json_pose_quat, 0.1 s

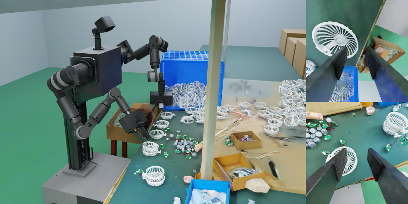R 420 -275 118, 64 -14 -76, -21 -98 0, 37. L 327 274 63, -11 33 -94, -95 -31 0, 34. Camera 959 -1611 856, -33 88 -34, 94 35 0
{"right": {"position": [0.420, -0.275, 0.118], "rotation": [0.037, 0.933, -0.097, 0.346], "gripper": 0.037}, "left": {"position": [0.327, 0.274, 0.063], "rotation": [0.104, -0.796, 0.579, 0.142], "gripper": 0.034}}

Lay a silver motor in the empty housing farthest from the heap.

{"right": {"position": [0.420, -0.275, 0.119]}, "left": {"position": [0.327, 0.274, 0.075], "gripper": 0.037}}
